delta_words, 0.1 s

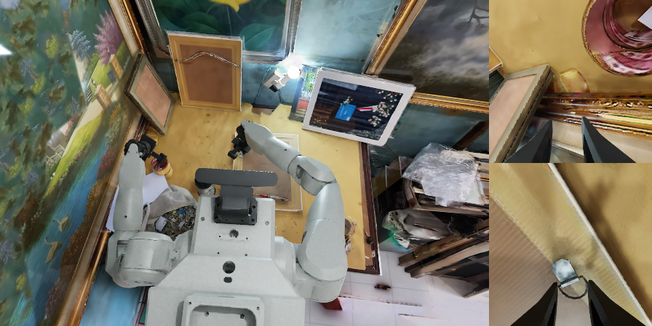R -1 1287 785, -7 100 1, -80 -7 59, 27. L -440 1149 727, -3 82 57, -53 47 -70, 27. Camera 1325, 1 87 49, 100 -1 0

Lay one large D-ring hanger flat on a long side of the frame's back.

R left 2 down 2 near 1 tipaway 0 open 11 L open 1
